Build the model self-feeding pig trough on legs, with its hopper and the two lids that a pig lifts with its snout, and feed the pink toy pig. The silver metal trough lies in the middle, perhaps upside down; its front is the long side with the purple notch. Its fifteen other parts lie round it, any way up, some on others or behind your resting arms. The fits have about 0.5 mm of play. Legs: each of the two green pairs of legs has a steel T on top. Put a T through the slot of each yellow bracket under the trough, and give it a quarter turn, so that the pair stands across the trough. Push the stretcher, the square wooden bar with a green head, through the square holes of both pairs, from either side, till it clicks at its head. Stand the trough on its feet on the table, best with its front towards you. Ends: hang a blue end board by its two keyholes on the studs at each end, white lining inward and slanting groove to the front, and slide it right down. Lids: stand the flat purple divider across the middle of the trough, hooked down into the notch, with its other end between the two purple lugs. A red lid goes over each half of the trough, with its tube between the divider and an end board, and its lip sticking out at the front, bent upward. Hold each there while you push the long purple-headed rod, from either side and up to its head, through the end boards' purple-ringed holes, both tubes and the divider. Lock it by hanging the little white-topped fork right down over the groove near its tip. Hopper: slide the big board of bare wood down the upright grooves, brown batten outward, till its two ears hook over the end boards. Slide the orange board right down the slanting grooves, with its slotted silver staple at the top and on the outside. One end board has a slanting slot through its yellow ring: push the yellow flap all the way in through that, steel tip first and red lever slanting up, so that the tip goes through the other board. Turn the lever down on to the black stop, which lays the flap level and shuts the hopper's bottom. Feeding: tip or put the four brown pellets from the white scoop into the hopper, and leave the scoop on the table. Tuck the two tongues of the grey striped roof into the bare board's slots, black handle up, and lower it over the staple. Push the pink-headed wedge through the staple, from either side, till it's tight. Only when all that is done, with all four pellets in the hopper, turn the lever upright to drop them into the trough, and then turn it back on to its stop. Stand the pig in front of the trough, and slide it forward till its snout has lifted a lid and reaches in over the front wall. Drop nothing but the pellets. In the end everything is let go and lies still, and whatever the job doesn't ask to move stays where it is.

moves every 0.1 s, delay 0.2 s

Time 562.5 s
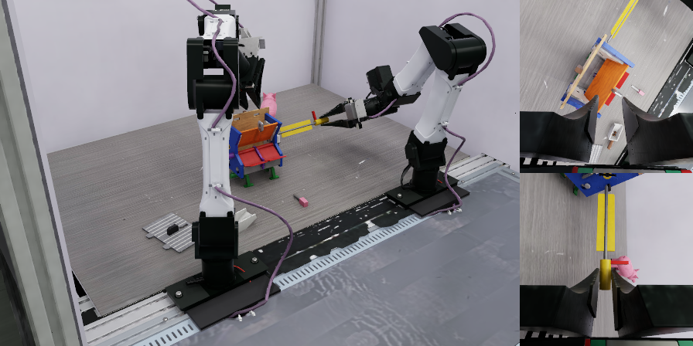C530 R544660598403524494476411539016 L497637567544579543586476455035

R493504497
R494504497497499500490
R497503499
R499503501
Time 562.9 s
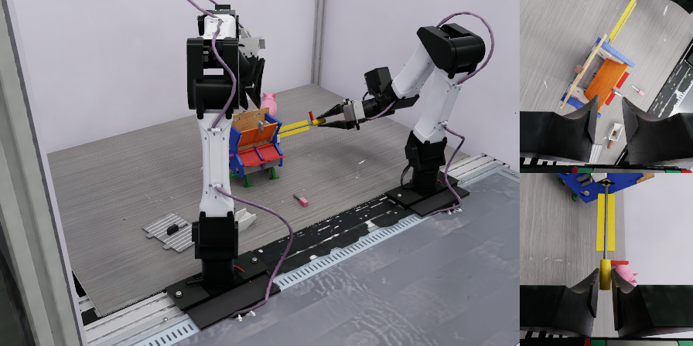C530 R542661596403522492477411539016 L497637567544579543586476455035

R500502502
R500502502
R500502502
R500502502
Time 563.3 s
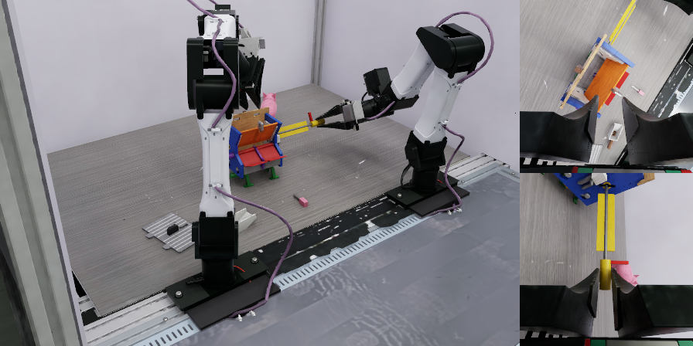C530 R542661595403522491477411540016 L497637567544579543586476455035

R500502502
R500501502
R500500502
R500500502
R500499502
R500499502
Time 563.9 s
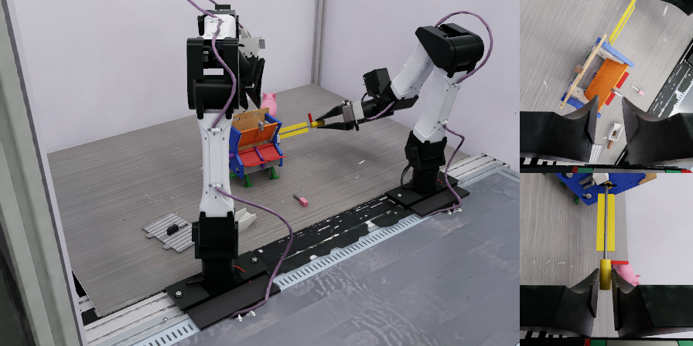C530 R542662595403522491476412541016 L497637567544579543586476455035

R500499502
R500499502
R500499502
R500499502
R500499502
R500499502
R500499502
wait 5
R499501500
R498501499500501500490
hold
R498500499
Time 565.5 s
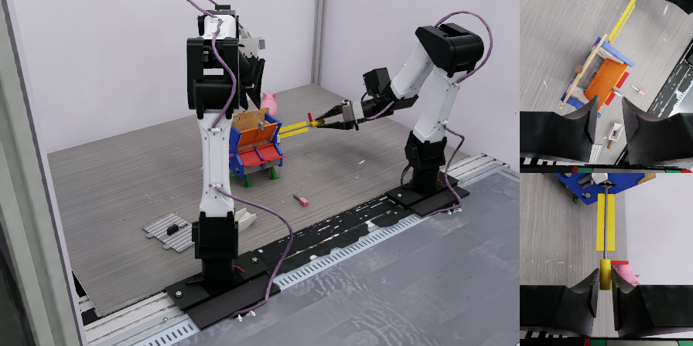C530 R542662596403522492476412541016 L497637567544579543586476455035

R499501498
R499501497
R499502497
R500502497
